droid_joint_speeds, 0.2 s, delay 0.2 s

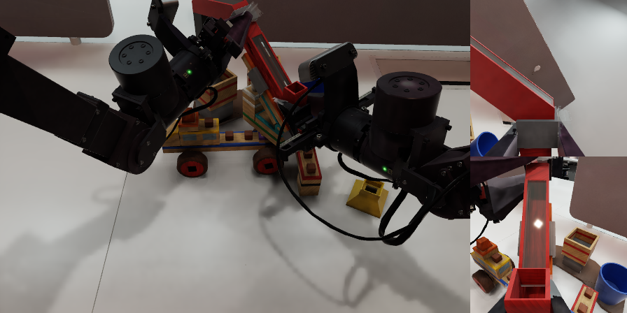R joints 34 87 37 38 -1 -5, 368 -49 166, 78 58 -23, 60 -80 5, 24. L joints -28 109 53 71 10 -56, 449 24 240, 77 -60 23, -50 -32 80, 31. Camera -74 40 533, 68 -2 -74, 0 -100 2

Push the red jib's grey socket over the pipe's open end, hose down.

[0.00, 0.00, 0.00, 0.00, 0.00, 0.00, 1.00, -0.03, 0.02, -0.04, 0.05, -0.02, 0.01, 1.00]
